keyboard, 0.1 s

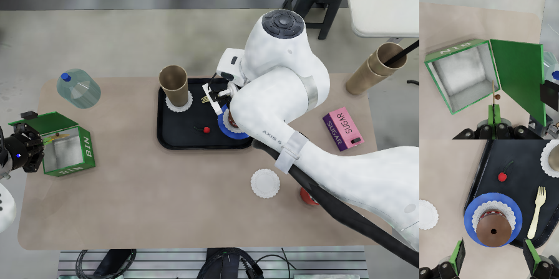R 84 695 272, -9 99 -4, -41 0 91, 84. L -461 690 174, 2 89 46, -6 -46 89, 2. Camera 875, -1 97 25, 100 1 0

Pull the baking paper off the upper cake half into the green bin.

R> x1 L> d1 f19 x2
